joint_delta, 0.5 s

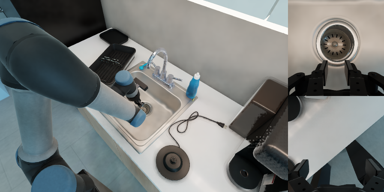R joints -204 -117 113 -87 -91 17, 327 -253 304, -1 -1 -100, -66 -75 1, 85. L joints -176 -65 129 -169 -91 4, 504 417 -32, 26 0 -97, 0 -100 0, 26. Camera 150 -7 746, 43 45 -79, 71 -70 -1

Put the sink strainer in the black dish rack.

L498587449467500498501
